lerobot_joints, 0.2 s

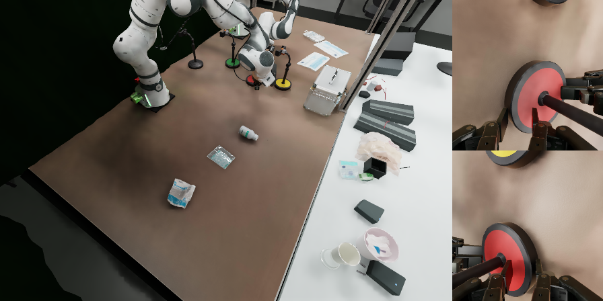R joints 18 38 19 -111 44 141 -34, 437 -84 26, -30 51 -80, 40 -70 -60, 33. L joints 14 65 -57 -117 114 164 -143, 382 5 33, 16 -60 -78, 30 -73 62, 33. Camera 816 -1084 765, -29 49 -82, 85 52 1
{"right_j1.pos": 17.5, "right_j2.pos": 37.8, "right_j3.pos": 18.6, "right_j4.pos": -111.4, "right_j5.pos": 44.0, "right_j6.pos": 140.8, "right_j7.pos": -34.1, "right_grip.pos": 37, "left_j1.pos": 13.8, "left_j2.pos": 64.6, "left_j3.pos": -56.8, "left_j4.pos": -117.5, "left_j5.pos": 114.2, "left_j6.pos": 163.6, "left_j7.pos": -143.1, "left_grip.pos": 38}

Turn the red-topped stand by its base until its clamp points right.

{"right_j1.pos": 17.2, "right_j2.pos": 37.2, "right_j3.pos": 18.8, "right_j4.pos": -112.4, "right_j5.pos": 44.5, "right_j6.pos": 140.7, "right_j7.pos": -34.5, "right_grip.pos": 37, "left_j1.pos": 13.9, "left_j2.pos": 64.3, "left_j3.pos": -56.5, "left_j4.pos": -117.0, "left_j5.pos": 113.9, "left_j6.pos": 163.9, "left_j7.pos": -142.9, "left_grip.pos": 37}
